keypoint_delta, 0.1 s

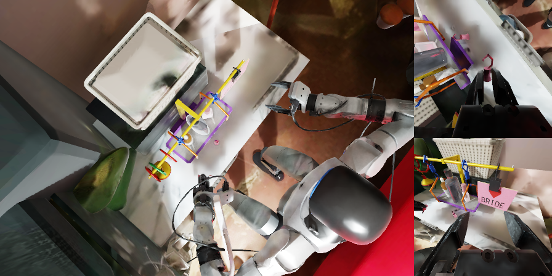R 193 977 261, -90 35 27, 29 0 96, 60. L -9 1105 19, -1 78 63, 2 63 -78, 11. Camera 1170, 0 99 14, 100 0 0

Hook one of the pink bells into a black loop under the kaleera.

R500500500499500496501500505 L501502490492478529486489508
